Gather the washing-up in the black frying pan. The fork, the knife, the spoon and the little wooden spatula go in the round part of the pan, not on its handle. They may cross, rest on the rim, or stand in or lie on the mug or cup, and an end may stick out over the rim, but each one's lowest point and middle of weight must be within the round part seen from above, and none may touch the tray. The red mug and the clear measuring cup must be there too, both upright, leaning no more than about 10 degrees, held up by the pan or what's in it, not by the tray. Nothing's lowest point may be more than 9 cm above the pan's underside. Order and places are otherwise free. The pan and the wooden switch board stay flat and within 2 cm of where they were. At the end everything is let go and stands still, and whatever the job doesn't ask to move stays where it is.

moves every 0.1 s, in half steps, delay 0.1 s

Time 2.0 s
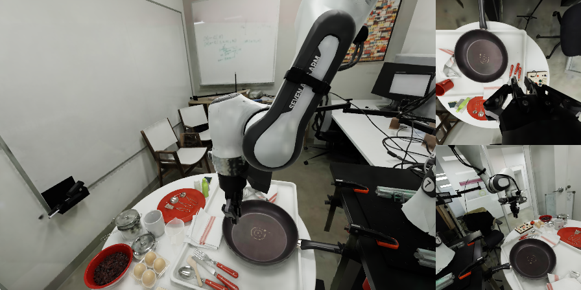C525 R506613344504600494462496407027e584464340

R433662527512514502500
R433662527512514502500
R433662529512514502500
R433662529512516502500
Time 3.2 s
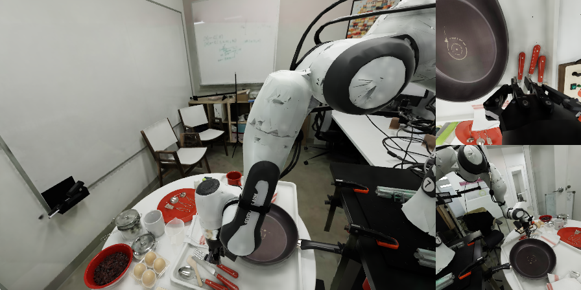C525 R491667351504600503449504414027e558511338

R484500507
R489500506
R493500505
R493502505
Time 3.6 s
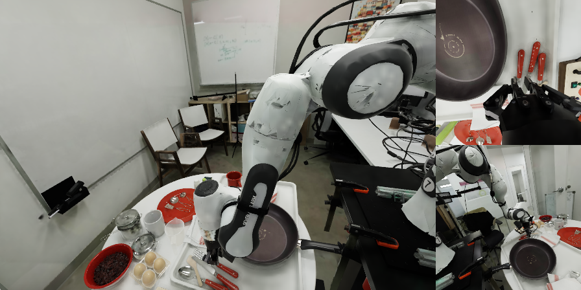C525 R489668352503600503449504414027e558513338

R495502505
R495502505
R495502505
R495502505
R495502505
R495502505
R495502503
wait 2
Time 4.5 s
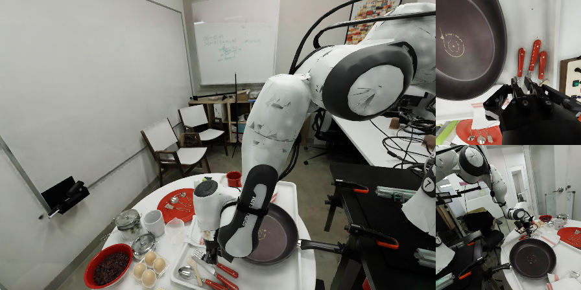C525 R488668352503600504448505415027e558513338

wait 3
R503504496
R503510495
R504514493
R503512495
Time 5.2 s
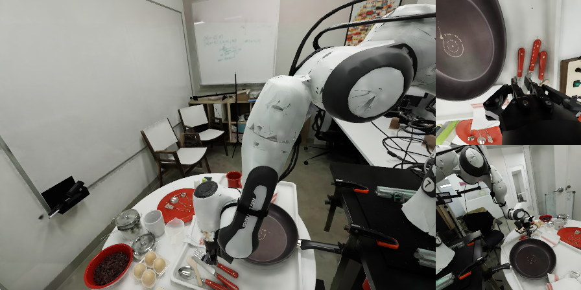C525 R489669352503600504447505415027e558514337

R503514495
R501516494
R501516494
R499518496
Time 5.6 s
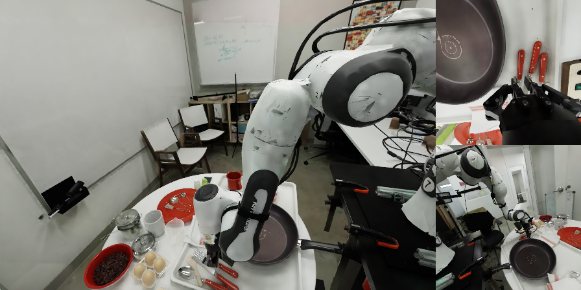C525 R489671351503600504448505415027e557516337

R498520498
R496518499
R496518499
R496518499
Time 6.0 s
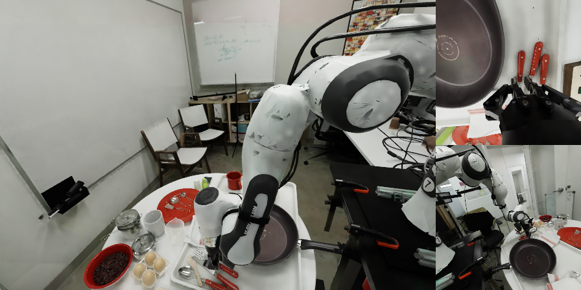C525 R490674351504600504448506415027e557518337

R496516499
R496516499
R494514499
R494514499
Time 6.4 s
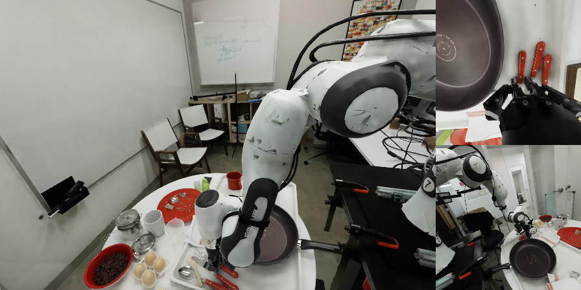C525 R490676351504600504448506415027e557520337

R494514499
R496514499
R496518499
R498522500
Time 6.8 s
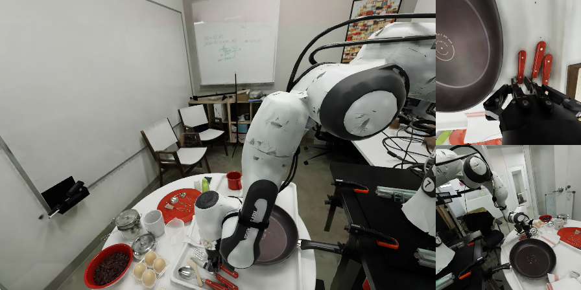C525 R489676351504600505448506415027e557521337

R498526500
R498530500
R500500500500500500500
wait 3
R500500500500500500473
R500500500500500500473
R500500500500500500475
R502500500500500500484
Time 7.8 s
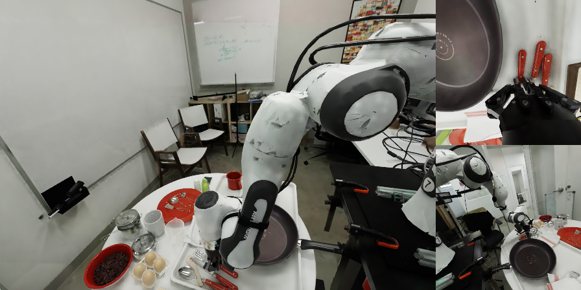C525 R489676351503600505448506415015e557521336

R502500500500500500485
R502500500500500500485
hold
hold
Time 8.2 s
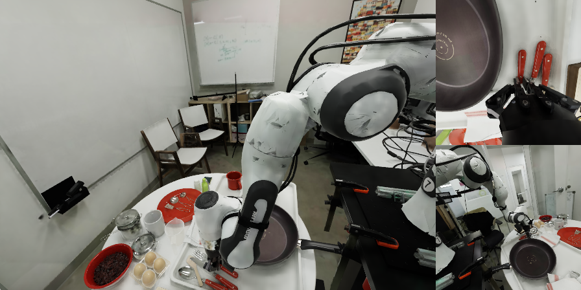C525 R489676351503600505448506415015e557519336

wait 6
R502454500
R502406500
R508362502
R516328501
R527360499
R559394510497496495490
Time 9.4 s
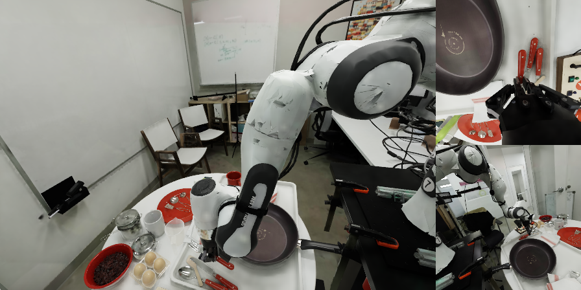C525 R486659352501600506447505415015e559508336

R585428524495492495490
R601448535495488497490
R603464544494486501490
R603472544493484503490
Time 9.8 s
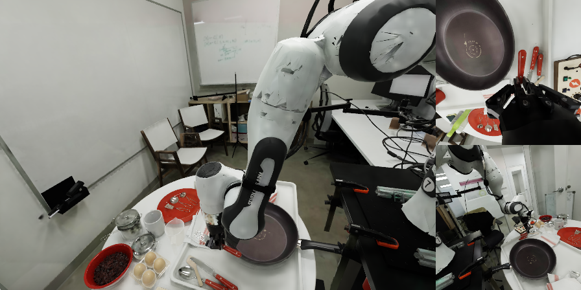C525 R497653357504600505449507414015e562497338

R600478539493482503490
R575478522493486503490
R570478519493484505490
R570478519493484505490
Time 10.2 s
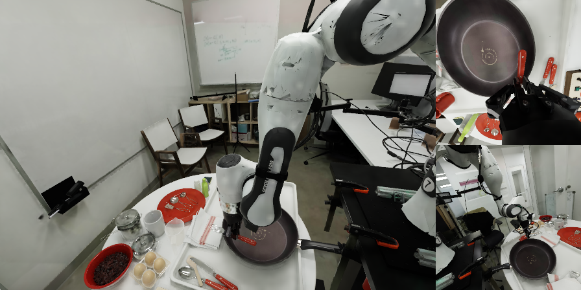C525 R508653364504600505452506412015e564493344

R578480526493482505490
R563480519493484505490
R565482522493484505490
R567486522492482507490
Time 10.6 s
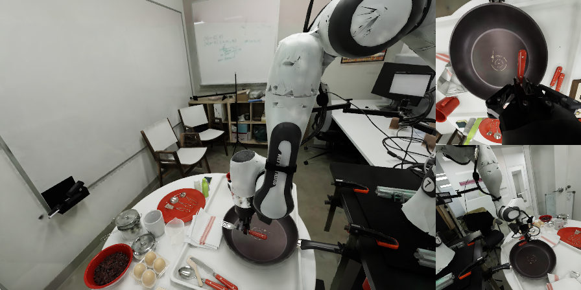C525 R519654370504600504456505410015e566491349

R574488528492480507490
R559486519492484507490
R548508514492486507490
R537528508492486507490
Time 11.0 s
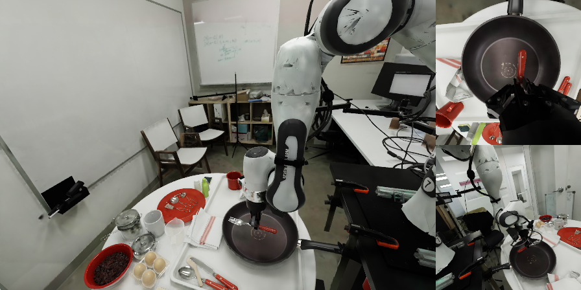C525 R531656376503600502460503408015e568491357

R532546505494486507490
R522544501494488507490
R509550494494490507490
R494546491494490507490
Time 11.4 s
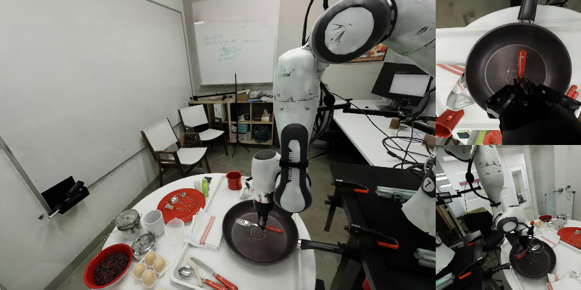C525 R537662378503600502463503407015e568495361

R482544490496492507490
R475540491496492507490
R475536493496492507490
R477530493496492507490
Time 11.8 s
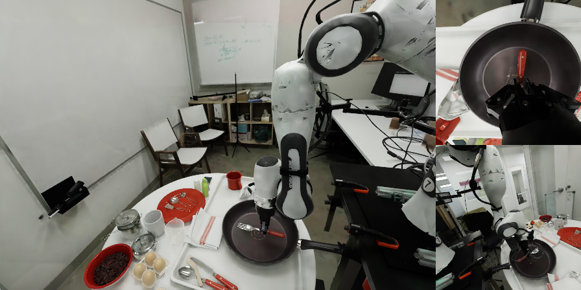C525 R538668378503600501463502407015e566501363

R477524493496494507490
R479522494496494507490
R479520492496494507490
R479520492496494507490
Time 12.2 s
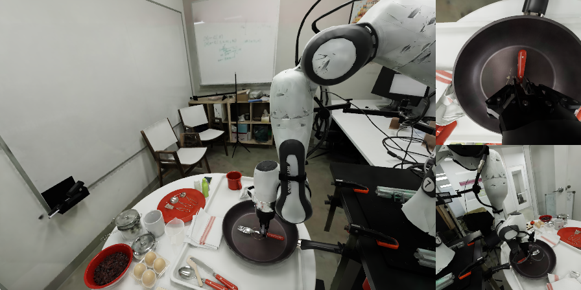C525 R538672378503600501464502407015e565505363

R479514492497494505490
R479508492497494505490
R479504492497494505490
R481500492497494505490
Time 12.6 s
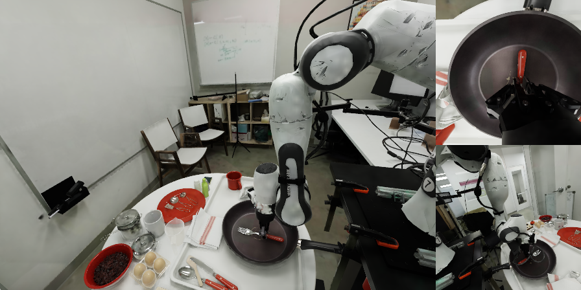C525 R538674378503600501464502407015e565507363

R482498490497494505490
R484498490497494505490
R484498490497494505490
R484498490497494505490
R484498490497494505490
R484498490497494505490
R486498491497494505490
R491500496497496505490
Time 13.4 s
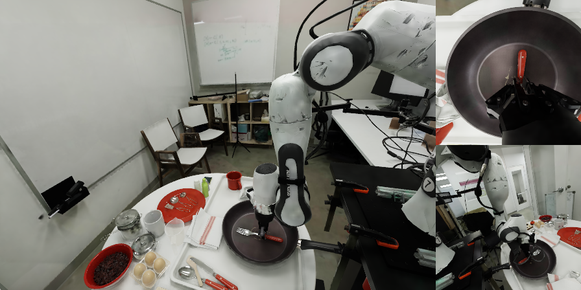C525 R536674377502600501465502406015e565507363

R496500499
hold
hold
R498500500498500502514
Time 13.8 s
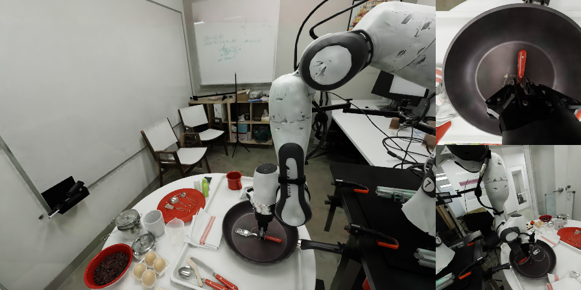C525 R536674377501600501466501406015e565507364

R498500498498500500509
R498500500498500500509
hold
hold
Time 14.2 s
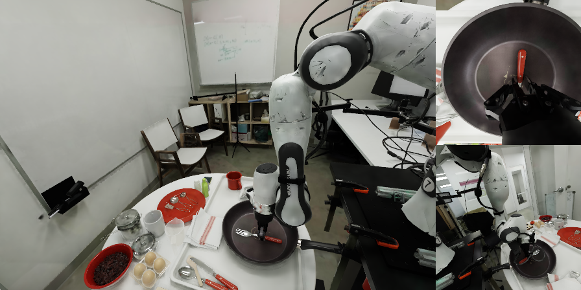C525 R535674377500600500466500406024e565507365

hold
hold
hold
hold
hold
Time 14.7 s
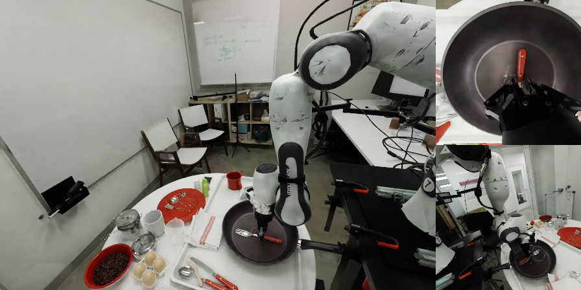C525 R535674377500600500466500406024e565507365

hold
R500456498
R498412498
R478382479500502500500
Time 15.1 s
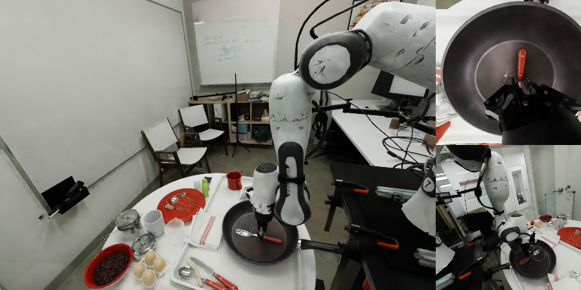C525 R534673377500600500466500406024e566504365

R461362459500506498500
R439386432498512498500
R422418414501520496500
R411454400501524496500
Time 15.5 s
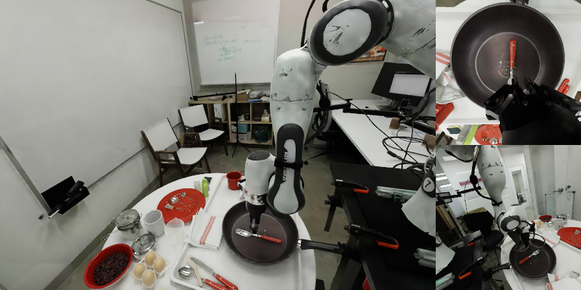C525 R524657372499600499464498407024e567495359

R401478398503526496500
R394492402502526498500
R388500411502526498500
R390518422504528499500
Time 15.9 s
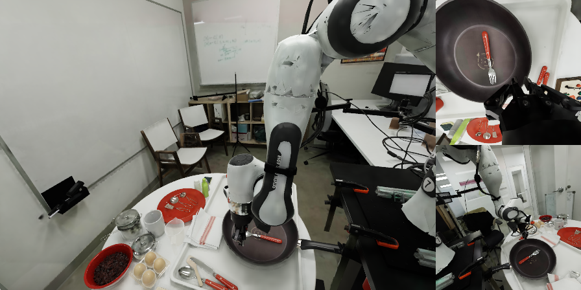C525 R508654355500600497456498410024e564493347

R388536430504528499500
R404560441506526499500
R418576450504526499500
R439576467504522499500
